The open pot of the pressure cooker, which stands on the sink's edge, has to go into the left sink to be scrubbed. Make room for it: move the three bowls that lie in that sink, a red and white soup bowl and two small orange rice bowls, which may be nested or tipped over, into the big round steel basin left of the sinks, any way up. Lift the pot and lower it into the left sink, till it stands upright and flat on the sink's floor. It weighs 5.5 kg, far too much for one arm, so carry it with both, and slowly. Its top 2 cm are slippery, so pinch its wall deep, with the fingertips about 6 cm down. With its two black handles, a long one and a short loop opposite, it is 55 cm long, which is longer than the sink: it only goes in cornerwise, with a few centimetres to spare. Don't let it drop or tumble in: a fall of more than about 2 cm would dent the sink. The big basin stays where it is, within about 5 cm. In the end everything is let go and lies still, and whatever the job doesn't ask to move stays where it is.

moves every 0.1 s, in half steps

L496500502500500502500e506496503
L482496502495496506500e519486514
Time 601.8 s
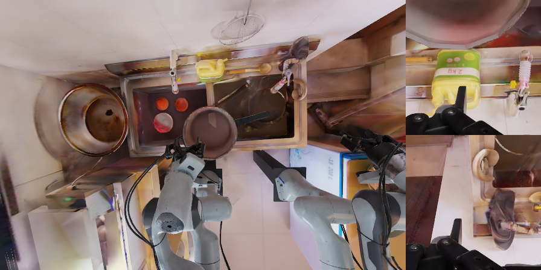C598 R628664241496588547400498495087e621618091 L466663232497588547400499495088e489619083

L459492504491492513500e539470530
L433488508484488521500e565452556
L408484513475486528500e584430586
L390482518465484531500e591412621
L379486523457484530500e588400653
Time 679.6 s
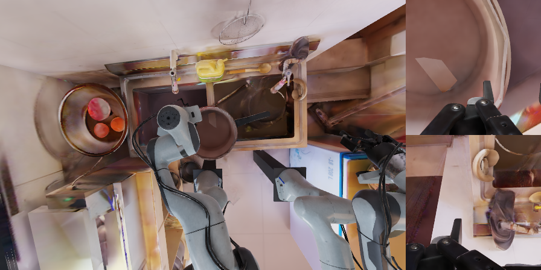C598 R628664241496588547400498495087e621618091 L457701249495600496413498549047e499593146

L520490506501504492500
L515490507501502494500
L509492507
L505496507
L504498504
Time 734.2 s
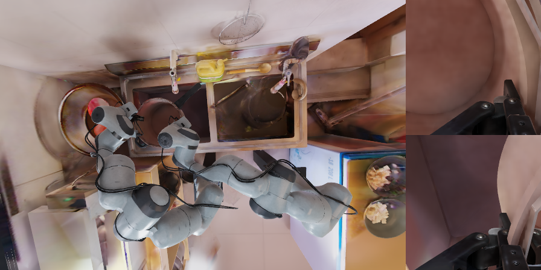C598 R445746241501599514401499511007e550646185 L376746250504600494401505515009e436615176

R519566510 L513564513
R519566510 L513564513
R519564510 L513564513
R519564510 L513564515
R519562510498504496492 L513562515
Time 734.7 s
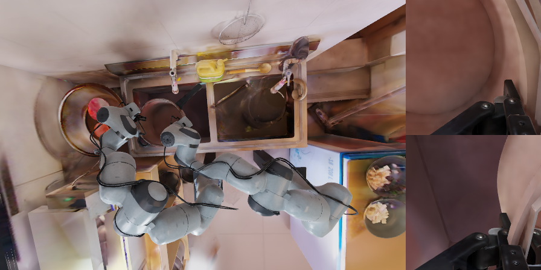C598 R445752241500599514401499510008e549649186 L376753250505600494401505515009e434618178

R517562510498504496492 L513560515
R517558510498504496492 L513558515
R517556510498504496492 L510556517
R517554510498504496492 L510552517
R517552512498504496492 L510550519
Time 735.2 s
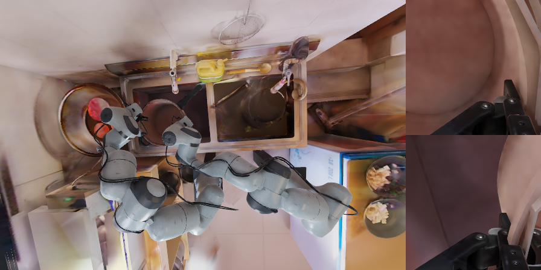C598 R445758241501599514400499510008e548651186 L377758249505600494401506515009e432620179

R517550512498504496492 L510548519
R517548512498504496492 L512548519
R517546510498504496492 L512544519
R517544510498504496492 L512544517
R517542510498504496492 L512542517
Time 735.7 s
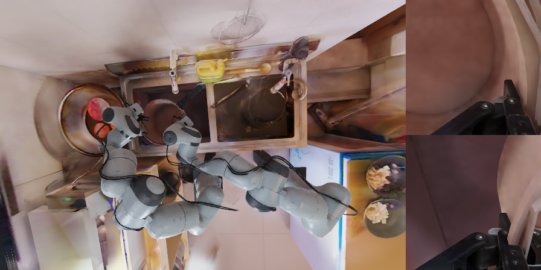C598 R445761241501599514400499510008e548653186 L377761250505600494401505515009e431622180

R517542510498504496492 L512540517
R517534510498504496492 L512534517
R519528510498504496492 L512528517
R519526510498504496492 L512526517
R519526508498504496492 L513526515
R519526508498504496492 L513526515
R519526508498504496492 L513526515
R519526508498504496492 L513526515
R519526508498504496492 L515526515
R519526508498504496492 L515526513
R519528508498504496492 L515526513
R519528508498504496492 L515526513
R519528508498504496492 L515526513
R520528506498504496492 L515526513
R520528506498504496492 L515526513
R520528506498504496492 L515526513
R522530506498504496492 L515530513
R522532506498504496492 L515532513
R522536506499504494492 L515536513
R522538506499504494492 L517538514
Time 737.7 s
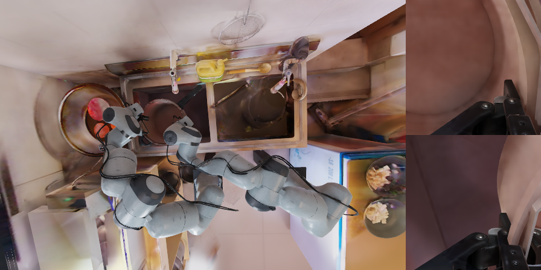C598 R445762241500599514400499510008e548654187 L376762250505600494401505515009e431623181

R522544506498504496492 L517544514
R523546508498504496492 L517546514
R523550508498506496492 L517550516
R523552508498506496492 L517552516
R523554508498506496492 L519554516
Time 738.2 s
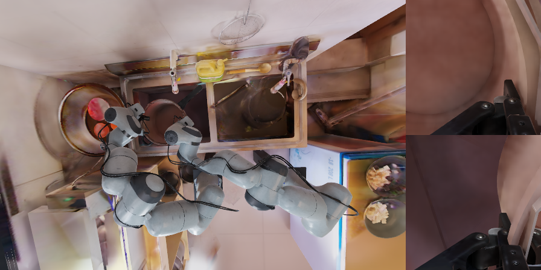C598 R445764241500599514400499510008e547656187 L377765250504600494401505515009e430624181

R523554508498504496492 L519554516
R523556508498504496492 L519556516
R523558508499504494492 L517558516
R523560508499504494492 L519560516
R525562510498504496492 L519560516
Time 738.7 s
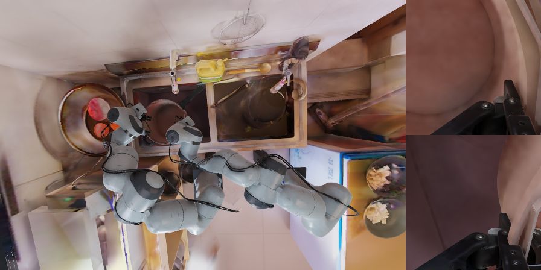C598 R446769241500599514400499510008e547658187 L377770250505600494401506515009e429627183

R525562510498504496492 L519562516
R527562511498504496492 L521562516
R527562511499504494492 L521560516
R529560511499504494492 L521560516
R529560511498504496492 L521560514500494504492
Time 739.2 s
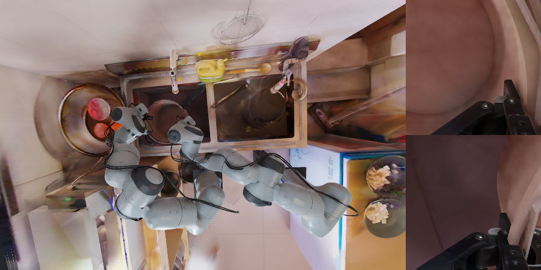C598 R447774241500599514400499510008e547661187 L378775250505600494401506515009e427630184

R529562513 L523560514500494504492
R531562513498502496492 L523560514500494504492
R531562513499502494492 L523562512500494502492
R531562511499502494492 L523562512500494502492
R531562511499502494492 L523562510500494502492
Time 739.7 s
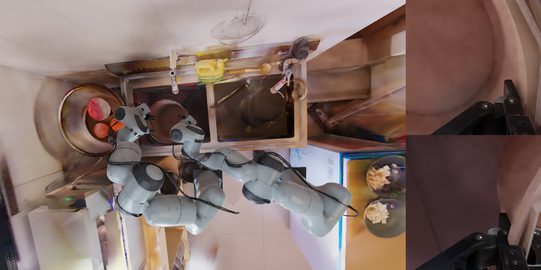C598 R447780242500599514400499510008e546665188 L379780251505600494401505515009e426633186

R529562511499502494492 L521562510500494502492
R529564511499502494492 L521562510502494502492
R529564511499502494492 L519562510502494504492
R529564509499502494492 L519564510502494504492
R529564509499502494492 L521564510500494504492
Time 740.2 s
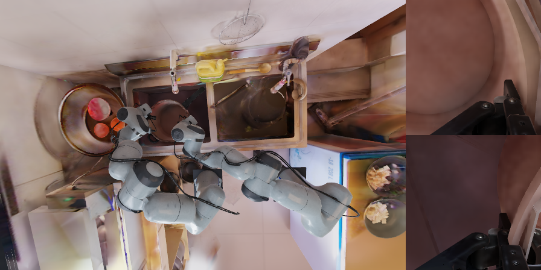C598 R448784242500599515400499509008e546669188 L379785251505600494401505515009e425636188

R529564509497502494492 L521564510500494502492
R529562509499502494492 L521562510500494502492
R529562509499502494492 L521562510502494502492
R529560509499502494492 L521560510502494504492
R529560509497502494492 L521558510502494504492
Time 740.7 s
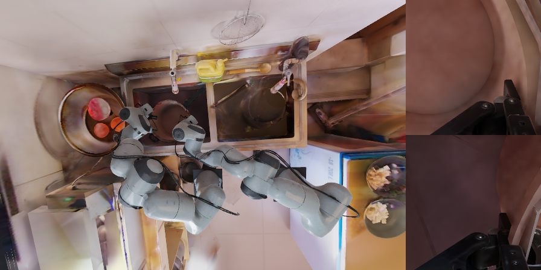C598 R448790242500599515400499509008e546673188 L379790251505600494401506514009e424640189

R529558507497504494492 L521556510502494504492
R529556507497502494492 L521554508502494504492
R529552507497502494492 L521550508502494502492
R532550505497502494492 L522548506500494502492
R532548505497502494492 L522548506
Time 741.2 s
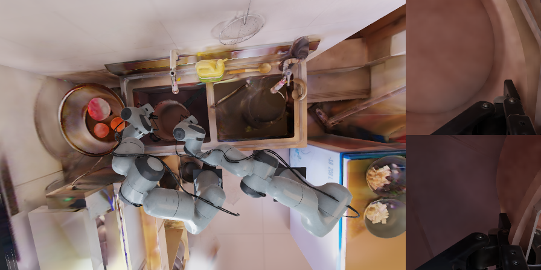C598 R448793243500599515400498509008e546677188 L379794251505600494401505514009e423643190

R532546505497502494492 L522546506
R532546505497502494492 L522546506
R532548505497502494492 L522546506
R532548505497502494492 L522546506502494504492
R532548505497502494492 L522546504502494504492
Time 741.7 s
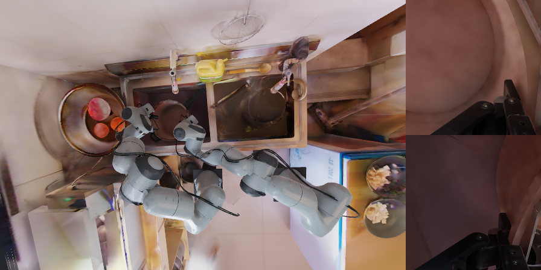C598 R448794243499599515400498509008e546679188 L379795251505600494401506514009e423644191

R532548505497502494492 L522544504502494502492
R532546505497502494492 L524544504
R530534501497502494492 L520532502
R528526499497502494492 L518524498
R528526497497502492492 L518524498
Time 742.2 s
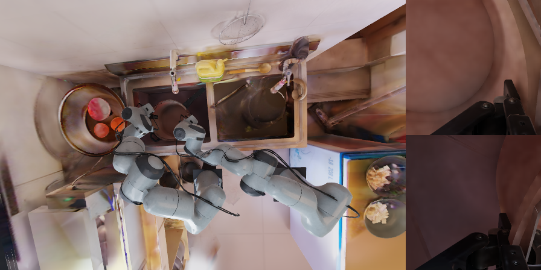C598 R447795243499599515400498509008e546680188 L379796252504600494401505514009e423645191

R528526497497502492492 L518524496
R500500500500500500492 L500500500500500500492
R500500500500500500492 L500500500
R516520503 L516514502
R525536508 L526526504
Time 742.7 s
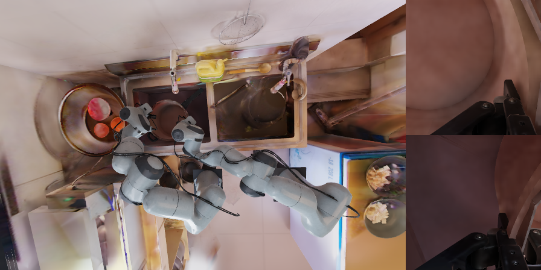C598 R444791243497599517400495508009e546680187 L375794252503600495401503514009e423645191

R527544511 L528536507
R531554513 L531544509
R535564513 L535554509
R539572516 L537562510
R541576516496502496491 L539568510
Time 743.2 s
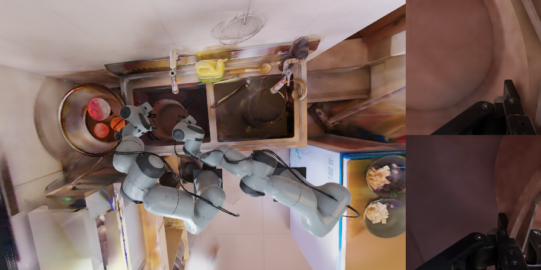C598 R443792244496598518400494507010e546680187 L375795254502600495401503515009e423646192

R545586516496502496490 L543574508
R550598519494502495490 L550582507
R554608523494504495490 L550580503
R558616522494504495490 L549578497498496496492
R562626524492504495490 L551576493498496496492
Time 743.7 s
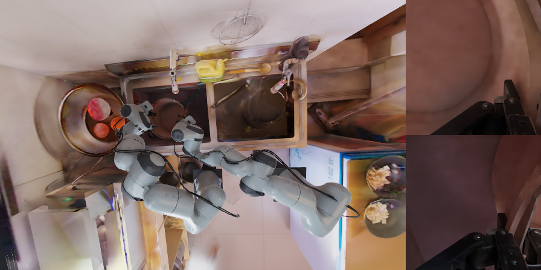C598 R443791244496598519400495507011e546681187 L375796257501600496401502516009e423648193

R564630522492504495490e527598515 L551574489497496494492
R564638524492506497490e529602517 L551570487497496494492
R564636524492506497490 L551570487497496494492
R563634516492504497490 L552568483497496494492
R562634508490504497490 L552566481497498494492
